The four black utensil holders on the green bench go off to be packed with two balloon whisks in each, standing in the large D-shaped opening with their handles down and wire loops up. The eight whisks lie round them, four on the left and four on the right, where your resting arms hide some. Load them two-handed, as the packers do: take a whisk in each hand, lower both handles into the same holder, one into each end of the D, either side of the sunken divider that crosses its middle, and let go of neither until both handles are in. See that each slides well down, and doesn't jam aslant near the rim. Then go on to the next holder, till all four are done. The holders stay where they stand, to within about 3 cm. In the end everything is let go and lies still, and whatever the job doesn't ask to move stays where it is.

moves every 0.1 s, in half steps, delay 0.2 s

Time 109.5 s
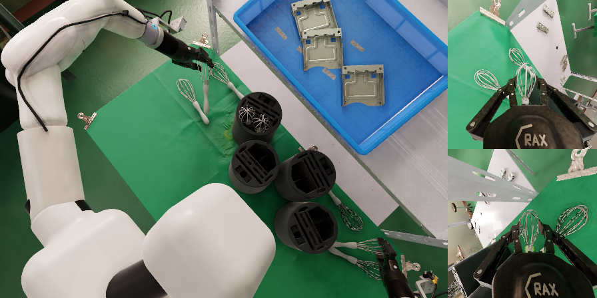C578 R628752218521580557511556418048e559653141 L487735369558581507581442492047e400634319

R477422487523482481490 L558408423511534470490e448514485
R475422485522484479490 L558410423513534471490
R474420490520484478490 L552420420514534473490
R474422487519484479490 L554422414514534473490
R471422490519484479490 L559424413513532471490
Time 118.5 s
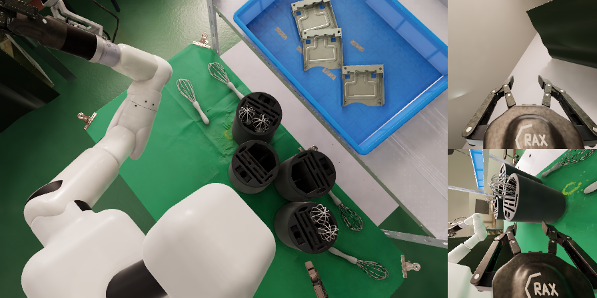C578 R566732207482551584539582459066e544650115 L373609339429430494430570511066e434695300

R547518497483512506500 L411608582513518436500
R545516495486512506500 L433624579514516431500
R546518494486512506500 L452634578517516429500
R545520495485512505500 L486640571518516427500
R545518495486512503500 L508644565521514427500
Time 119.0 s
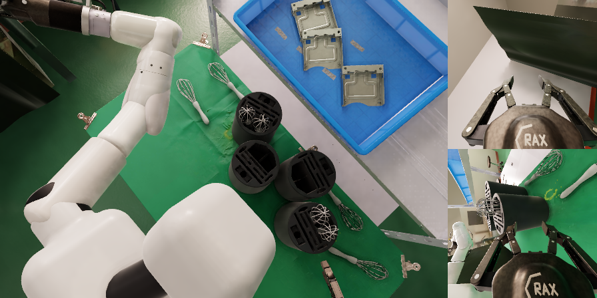C578 R578737204488561578527578443066e546649117 L352639360402480503482594527066e450672309

R545518495486514503500 L541646556520510428500
R545520495485514505500 L561642546520508431500
R544518497485514505500 L587628539517506437500
R544518497485514502500 L599626531516504438500
R544518497485514502500 L611618524512502440500
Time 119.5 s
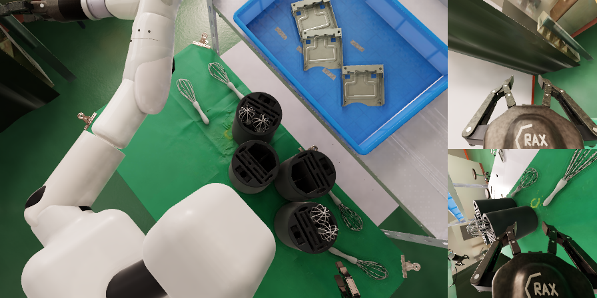C578 R590741202494572570514570430066e549649121 L363676373409538512540581543066e455647312

R545516495485514502500 L620610520512500443500
R547516497486514501500 L627602516509500446500
R545518495486516501500 L631598514509500449500
R542518495485516502500 L636592514509498451500
R544518497483516501500 L641588513508498453500
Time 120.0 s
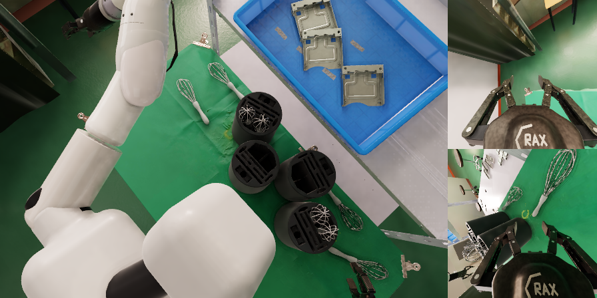C578 R601746199503581559500559419066e552648125 L392705377438576518573548549066e457636311

R545516498484516499500 L645584511508498453500
R544516497484514499500 L643580510508494456500e521488484
R542518495483516501500 L646580507507494457500e519492485
R541518497484518499500 L646570509505496459500
R541516497483516498500 L648570508505494462500
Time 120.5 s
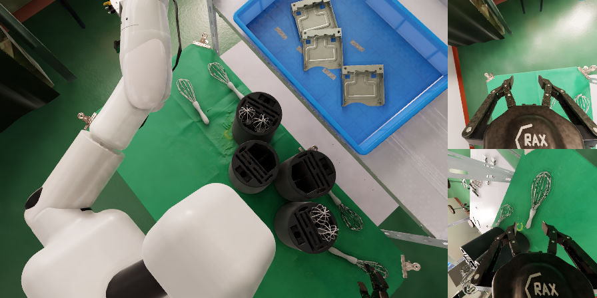C578 R613751196510589545485546413066e556647131 L428727379472594521583512555066e462635308

R539516496483516498500 L647576502504492460500
R538514500483516498500e517506540 L649574498504494463500
R537514496483516498500 L647570497504492463500
R528512499486514498500 L636562494503494467500
R524510500489512498500 L613554495503494473500
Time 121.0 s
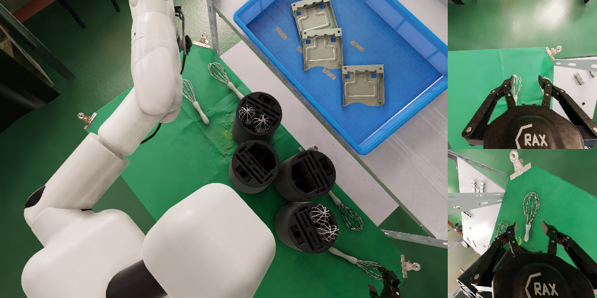C578 R623755194518594528469533411066e560647140 L466746380504597525578481560066e466638305

R518508501491508498500 L586540498505494480500e494426495
R516506501494506497500 L571532497506494484500e493418496
R510504501496504499500 L561510502508500488500e491432498
R507504504496502499500 L555500502505502488500e493468499
R503502506 L519496506
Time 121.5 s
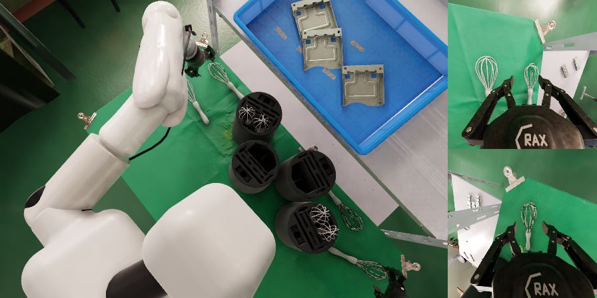C578 R628756192521596520461527412066e562647146 L486757379520594526571468563066e467636304

R499500504 L500496506
L502496504
L503496503
L503496503
L501496501
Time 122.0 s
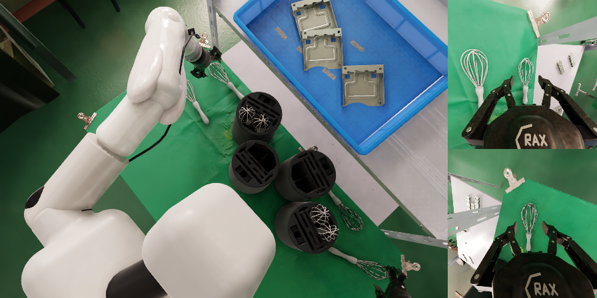C578 R628756193522596518461526411066e562647148 L488756379521594527570466563066e466633304

L501496501
hold
L503496503
L503496503
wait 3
R506518500 L506516505
R511536500500502500500 L510532509500502500500
R510550507 L507552510
R511554515 L506560511
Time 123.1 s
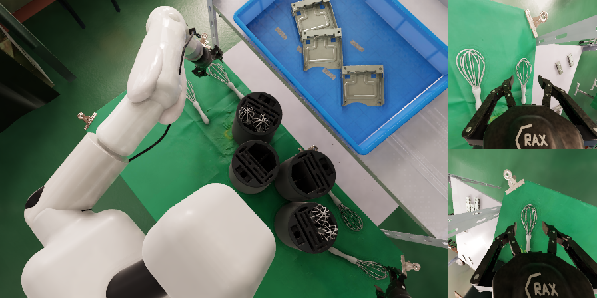C578 R630760192522596518461526412066e563649150 L490758381522593528570465562066e466636305

R506550517 L500556508
R503542514 L496548507
R503530511 L496534507
R502522510 L495526506
R499514510501500501493 L494518503500500503493
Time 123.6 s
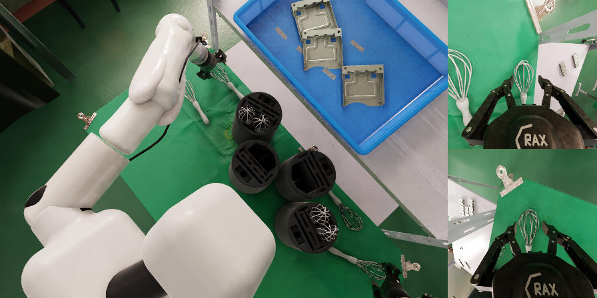C578 R633770194522596518461525412066e563654156 L493769384523593527570465562066e463646308

R498510509501500501493 L493512499500500503493
R497506506500500500486 L494508497500502500486e493494505
R496504504500500500486 L497506497500502500486e493492505
R497502500500500500486 L496498504501500501486
R498504496500500500486 L499498504501500501486
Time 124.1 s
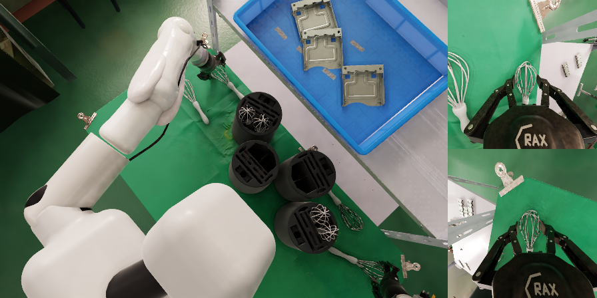C578 R633772195522596519461526412052e563656159 L493772383522594527571465562052e462648309

R498504496500500500486 L501498501500500500486
R498504496500500500486 L501500501500500500486
R498504496499500501493 L497502500500500500493
R498504496499500501493 L496502499500500500493
R498504496499500501493 L497502500500500500493
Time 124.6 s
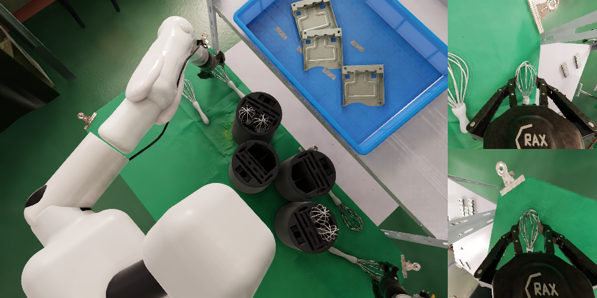C578 R633772195522596519461526412048e563656158 L493771384522594527571465562047e461648309

R498504496
R498504496
R498504496
R498504496e500502492
R495486517507502501490e498496479 L502484507500510494490
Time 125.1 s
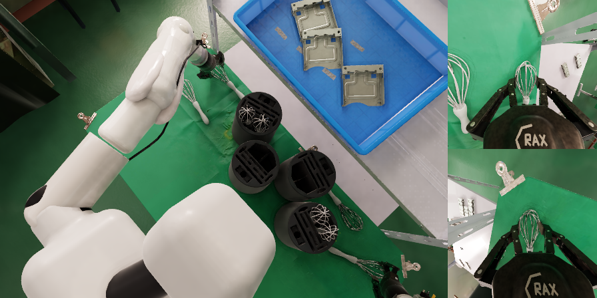C578 R633772195521596519461526412048e563656158 L492771384522594527571465562047e460647310

R492468539516504501490e497490468 L506468514500522489490
R490438570528506502490 L504438522501534479490
R491418587538506503490 L501420520502544472490
R486408595541506503490 L493410513509544467490
R483410590538506503490 L484418499513544468490
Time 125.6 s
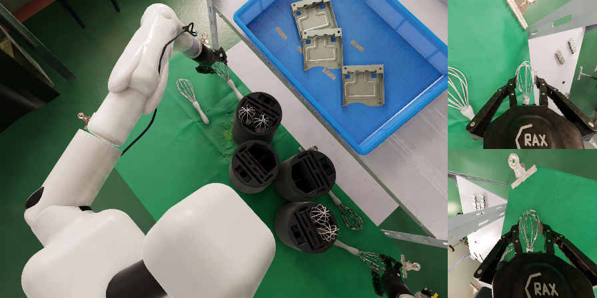C578 R631761209521591535457541420048e562654151 L498760385541589519579454540047e447647316

R477412590537502504490 L502410480513542465490e399516521
R474412590538502503490 L509404470518544465490e406524514
R463414588537498501490 L502414456518540468490
R454416583535494500490 L512408449521540468490
R445416580532490497490 L516408441524538468490
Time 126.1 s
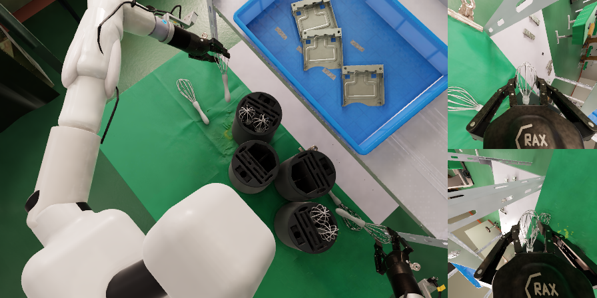C578 R624738233520575564454564439048e559653139 L500737379571570507570429496047e424647322

R437420575532486494490 L516410438526534469490e480462501
R426422568531478487490 L521406435524530471490e486452501
R419426561528474482490 L530398435524530471490
R413426556527468471490 L528402431526530469490
R410426553527464462490 L522410428526530472490
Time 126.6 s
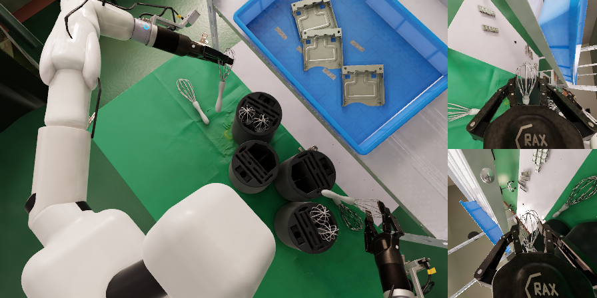C578 R606716252512552585471583453048e554656130 L505714362587548495542420458047e417641322

R410426550528464455490 L521412424526528472490
R412422552529462451490 L524412421527528471490
R410424550529464448490 L524416421526526472490
R409422552532464445490 L525416420527526471490e486472495
R404428548533466443490 L528418417528524469490
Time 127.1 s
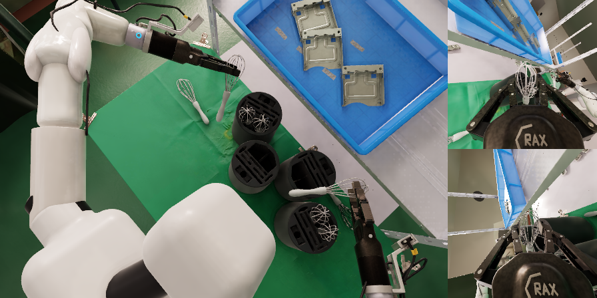C578 R584696265498527596528593475048e550664127 L511693342594529481508428431047e414635322

R406430546534468442490 L526426415531524469490
R403438541534470442490 L532434410533524467490
R401442537536472440490 L533440405534524466490
R398454534536474440490 L532460397535524467490
R397460533537474439490 L534474392538524467490
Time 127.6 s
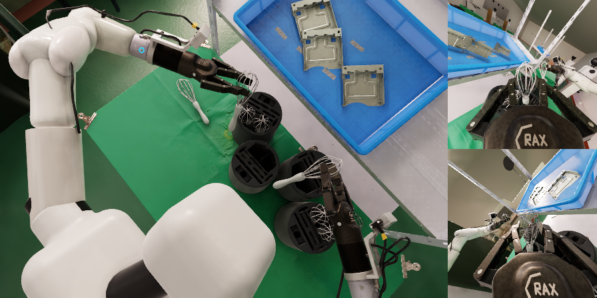C578 R560679276478504597577562515048e548676135 L518675319593509465473455415047e414632321

R408474527533478446490 L530496400534520472490
R419480523529482453490 L527508411530518476490
R438492517521486465490 L520514431521512484490
R450496513517488472490 L516512441515510487490
R468500508512494481490 L510508463511506491490
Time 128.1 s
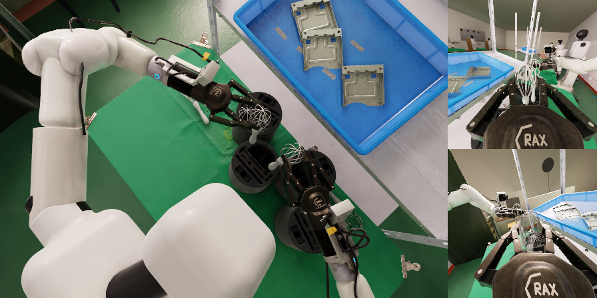C578 R538674282459493591590513541048e547686146 L525673297588499452452493413047e419633321

R479498505507496490490 L506504476505504494490
R492500503504498496490 L504502487
R496498502 L501502493
hold
hold
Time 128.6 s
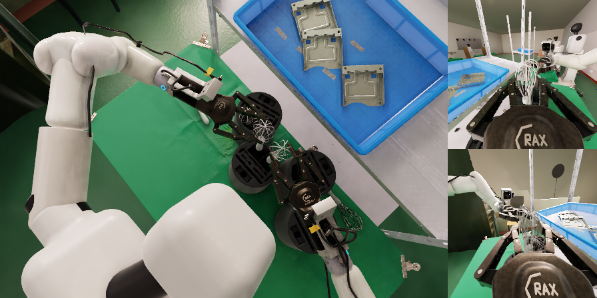C578 R533674283456492589589502545048e547689150 L526674292586498449449500414047e423634322

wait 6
R503506497500500500508 L500506500500498500508
R504514496499500499500 L499512499499496501500
R504532498 L499530501500490503500
R503546500497504500500 L499544504500488503500
R499564501494504500500 L499556504502494507500e518518501
R499570501491504498500 L499566504503498511500e533516500
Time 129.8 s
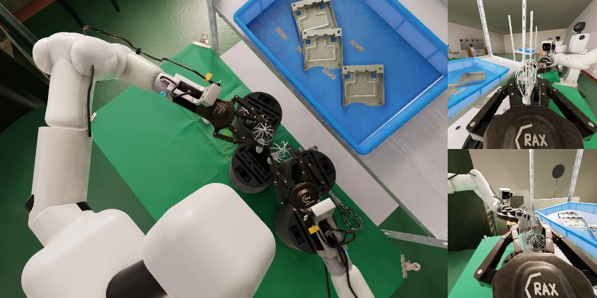C578 R533679283456493590590501544049e545690150 L526679291589498454454500411047e424635322

R499578501487504496500 L501572496508506518500
R499582501484504494500 L500574494512508522500
R499580501484504494500 L500572497515508522500
R501576499484504494500 L501566499514506521500
R500564497487502493500 L500558500511504518500
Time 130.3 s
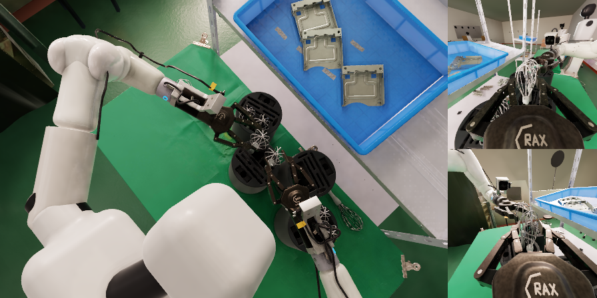C578 R533698283460504591591502540049e542693148 L526696291586515452451499413047e429636321

R501552499488502495500 L500546500509504517500
R503538500491502498500 L499534501508502512500
R501528499494502497500 L499524501506502505500
R501518499496502499518 L499516501504502504520
R501512499497500500518 L499512501502500504520
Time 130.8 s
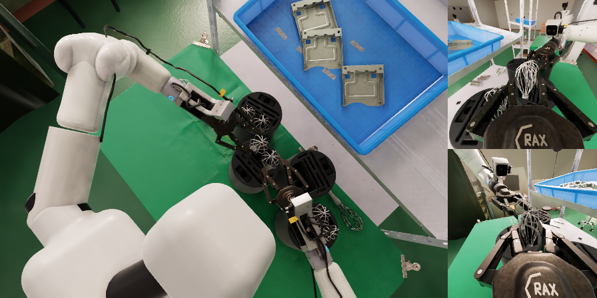C578 R533709283461513591592502539049e541693147 L526706291583528451449500414047e434633320

R504506498499500499513 L499506501501500501514
L497502503
L497502503
R501504499 L497502503
R501504499
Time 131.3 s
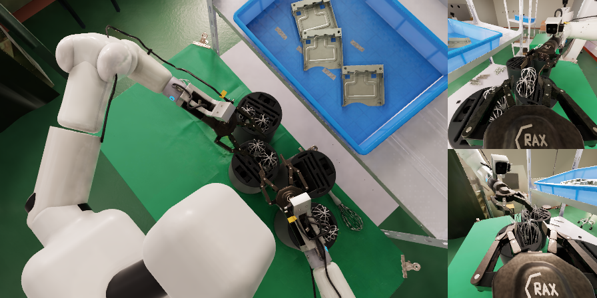C578 R533710283461514591592502539066e541693146 L526707290582529451449500414066e434633320

hold
R501504499
R501504499
hold
hold
hold
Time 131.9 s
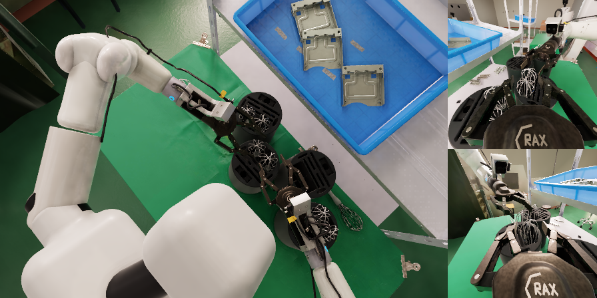C578 R533711283462514591592502538066e543692147 L526708291582529451449500414066e433631320

R500492494502494486500 L485490508493494507500
R500484492504486472500 L470480515485490513500
R508472486506476449500 L448474533473480524500
R515470481506470435500 L430472544465472533500
R532470480506470429500 L429484557466468534500
R539476481507470428500 L437494562469468531500e436454490
R547480484506468429500 L443512565469466531500e440466491
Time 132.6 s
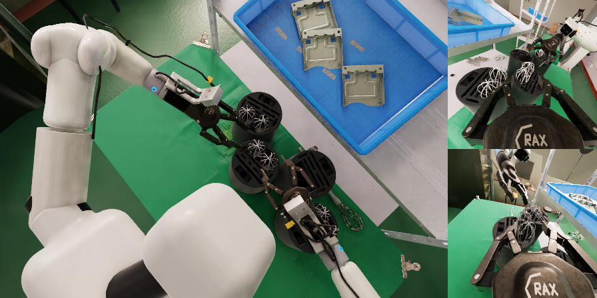C578 R535706279453530583573460556066e552681153 L511704300583538459471466410066e426622318

R553484486503468429500 L446520573472462531500
R559486492503466429500 L451532571473462532500
R562490489503466432500e531404540 L456536571473462532500
R566496487501466433500e523406532 L461542572473462532500e498486493
R576502483500464432500 L462544571476462532500e503488494
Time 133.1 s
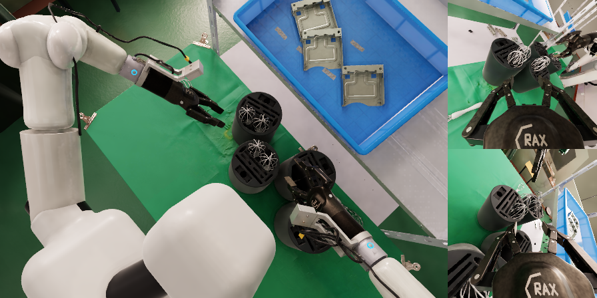C578 R549703275458557571514427567066e562661165 L497712317580553473515438423066e419614316

R577510478499462434500 L460546570477462531500
R577516476497460435500 L459548568476462532500
R582528467495458438500e502440521 L460552564477462534500
R586534462492454441500e501444514 L460554561480460533500
R592542457489454444500 L461554560482460532500
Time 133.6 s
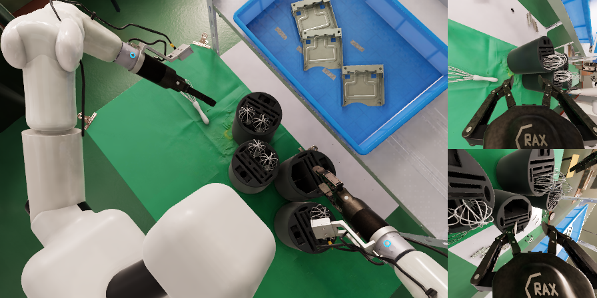C578 R570708268477578558446440559066e565645172 L486724335569571486559434453066e424613315

R590548455489452444500 L461554557482460532500
R589558454485448445500 L460556553482460532500
R590562452482446448500 L460556550483460533500
R580570451480444454500 L458556548484458532500
R574580449478442456500e500504506 L461556546487458532500
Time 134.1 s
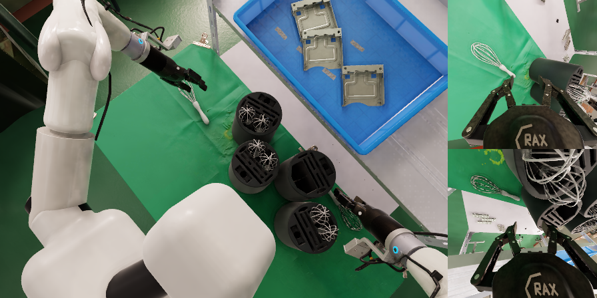C578 R594722256498591541404486525066e565639175 L475737351550587496587450495066e436618315

R559594445474440460500e500514500 L456560541489456530500
R551596441472438463500 L458558537489458530500
R537592447475444469500 L462554530491462527500
R525582458479450475500 L465548520494470524500
R518564462482460481500 L472538515497474519500
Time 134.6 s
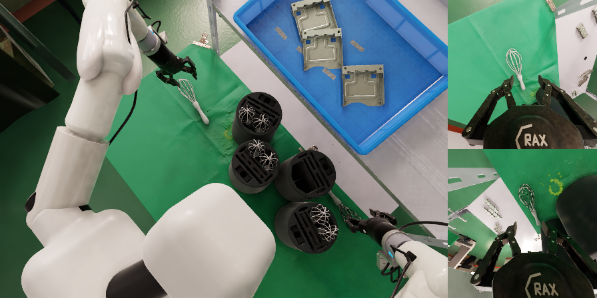C578 R609744242514596523407521470066e564643176 L464750362526596502590475537066e446627315

R514550470484472485500 L478530509498480514500
R508532483490480491500 L485522505499488510500
R502520491494486495500 L490516502499494507500
R501508499499494499500 L494508500
R501504499 L498504496
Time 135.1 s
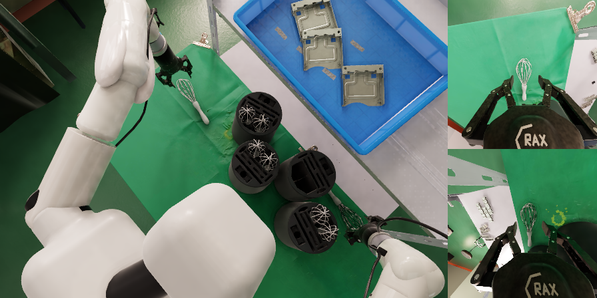C578 R612756235520597516421526445066e564648175 L459756366515599504584486552066e450634315

L498504496
L500504497
L500502497
L500502497
L498502496
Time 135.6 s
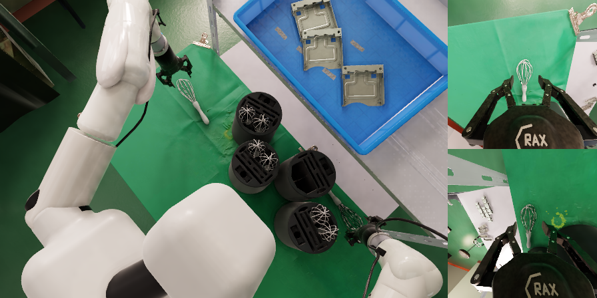C578 R613757234520597516421526445066e564649175 L459756366514599503584486552066e450634315

L498502496
hold
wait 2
R504516501500498500500 L504520498
R509534505500496500500 L506538497
R509548505 L510552495
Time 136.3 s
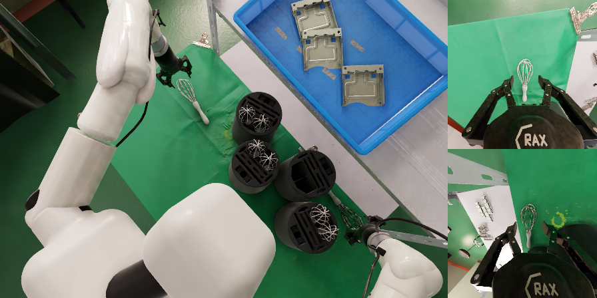C578 R613757235520596517421526444066e564650176 L459757366514599503584486553066e450636315

R507552510 L508556497
R506548508 L507552498
R506540508 L501546499
R506528505 L501534499
R503520506 L501524499
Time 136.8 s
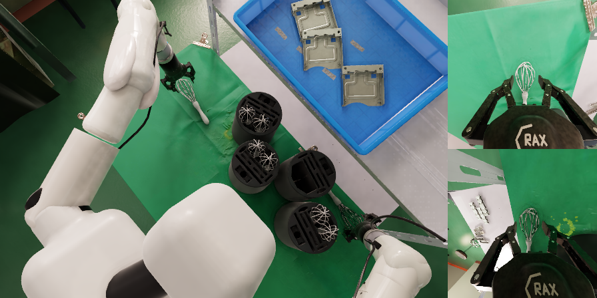C578 R615769237520597517422526443066e563655180 L461769365514599503584486552066e450643315

R502510504500500500493 L503514500500500500493
R500506503500500500493 L501510499500500500493
R500502500500500500486 L501506499500500500486
R500502500500500500486 L503504497499500499486
R500500500500500500486 L503502497499500499486
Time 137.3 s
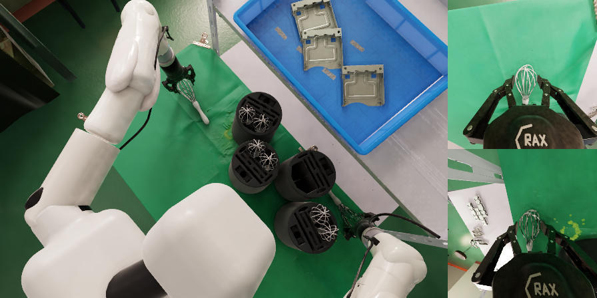C578 R616772237520597517422526443057e562657182 L461772366513599503584487552057e450646316

R500500500500500500486 L501502496499500499486
R500500500500500500486 L501504496500500500486
R500500500500500500486 L500504497500500500486
R500500500500500500493 L500502497500500500493
R500500500500500500493 L500502497499500499493
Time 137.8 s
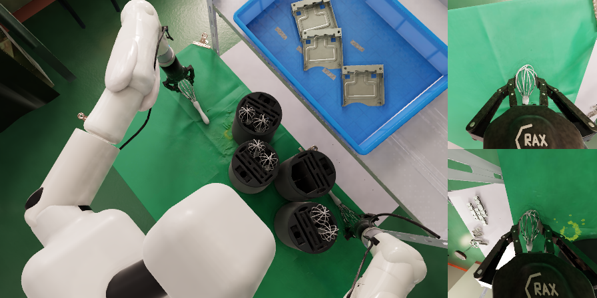C578 R616772237520597517422526443048e562658182 L461772366514599504584486552048e450646316

R500500500500500500493 L501504496499498499493
L498504496
L498504496
L498504496
L498502496
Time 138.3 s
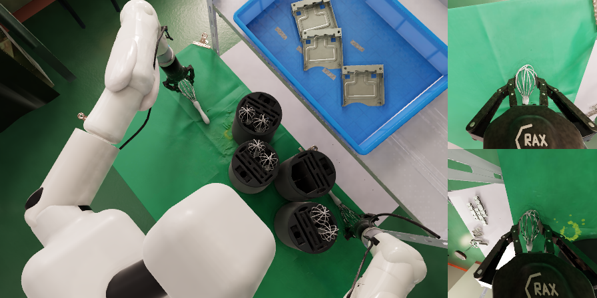C578 R616772237520597517422526443048e562657182 L462772366515599504584486552048e449645316

R493486502505514507490 L512482490498510493490
R485472505509528514490 L528462482499518486490
R476448511515548522490 L550426475500526473490
R469434513520564529490 L568402467503534464490
R469426513520566532490 L571392464504534460490
R471426511520564535490 L569392460507532460490
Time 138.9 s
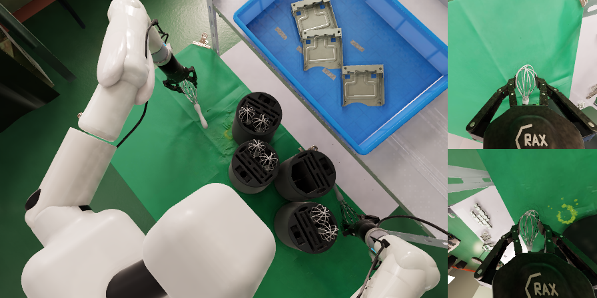C578 R610764240511597521404516475048e563653182 L469761360530595499590472532048e446636316

R472426515520566535490 L566394458510532460490
R474428514520566535490 L566394455510532460490
R474428517520562537490 L566396449511532458490
R477428517519562539490 L561398445512530460490
R477430522517562540490 L560400441514530461490
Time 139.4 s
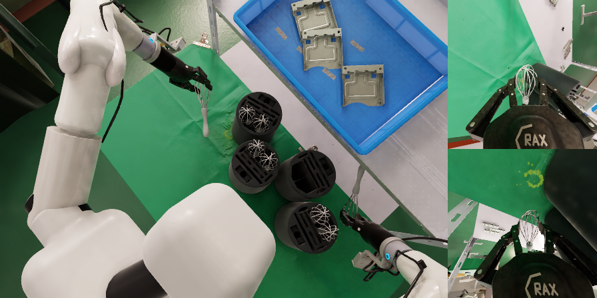C578 R602746244496593536408483534048e564647177 L486735347559580491580440498048e435621316

R478432524517560540490 L563400441515530460490
R478436526517560543490 L563404438514528461490e445474495
R477436528516556545490 L560406435515528463490e446480497
R474440528515554549490e502494474 L562410435518528462490
R470440530516552550490 L566416431517528461490
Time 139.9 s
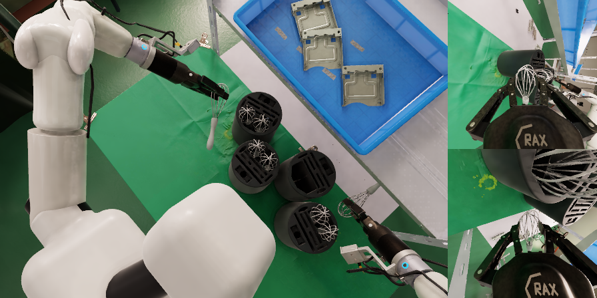C578 R595729251487583555454446570048e565644170 L502711330579558481551420468048e425614316

R467436527515548552490 L571422426518528462490
R464436524514544553490 L570430423518528462490e482510505
R459424524515542557490 L573436421518528465490e493516507
R454416520517538559490 L570444423520526467490
R454404517517534559490 L574450419521524465490
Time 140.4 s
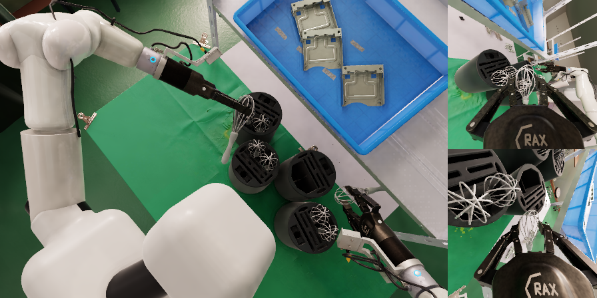C578 R585712260477565573520430569048e564646161 L520691311588534467511418444048e422614316

R453396516518530560490 L579452417523524466490
R452392510518526563490 L579456417525524466490e575518498
R452398505517522564490 L580456416530524465490e590518493
R455410505515518566490 L584464409538524462490
R456426503514516567490e481520450 L586464413548522457490
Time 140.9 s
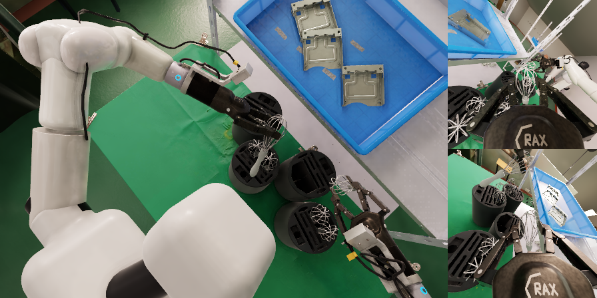C578 R572685265469536588573450547048e562652148 L539678291587516454472438427048e432619316

R465454503510512560490e481522458 L571480440547516464490
R473476500508510553490 L558492461544510470490e574502473
R477492501506508541490 L543498474537506477490e561500475
R482500499504506534490 L533502473529506483490
R490502499501502523490 L521502484519504488490
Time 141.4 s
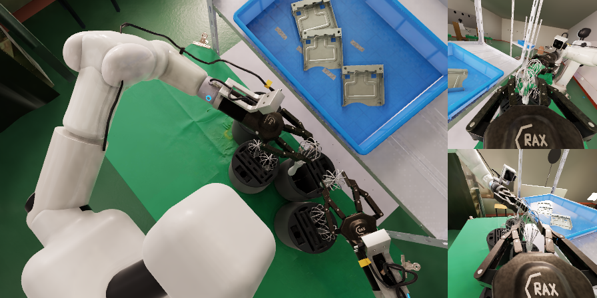C578 R563674266466511594593490535048e558658139 L556673278585509448449486415048e447621313

R493504499501502514490 L514502494511502494490
R494498500502500507490 L507500498506500497490
L503498500e513502495
L503496500e513504495
L503496497
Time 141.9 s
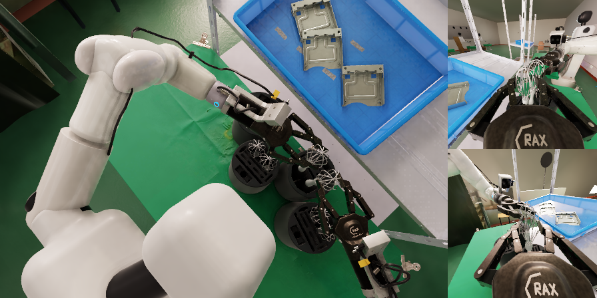C578 R562675266467505594594501533048e556661137 L559673276585510448448498415048e451621310

hold
hold
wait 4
R501508499499500499508 L499508499500500500508
R503514497 L499514499
R501530499 L499530499
